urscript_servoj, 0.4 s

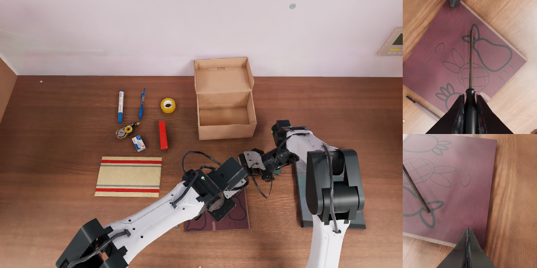R joints 4 130 82 -56 -49 -106, 345 -91 21, -21 75 -63, 96 26 -1, 0. L joints -48 97 69 -49 -1 -1, 237 -10 103, 16 -16 -97, -73 -69 0, 13. Camera 28 17 921, 46 3 -89, 2 -100 -2
servoj([0.0701, 2.2753, 1.4399, -0.9689, -0.8581, -1.8507]) # right
rq_move(255) # right
servoj([-0.8453, 1.6874, 1.2056, -0.8620, -0.0127, -0.0158]) # left
rq_move(218) # left

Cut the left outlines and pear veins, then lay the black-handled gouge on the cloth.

servoj([0.0664, 2.3278, 1.4308, -0.9661, -0.7950, -1.8570]) # right
servoj([-0.8654, 1.7229, 1.1676, -0.8713, -0.0038, -0.0046]) # left
rq_move(255) # left
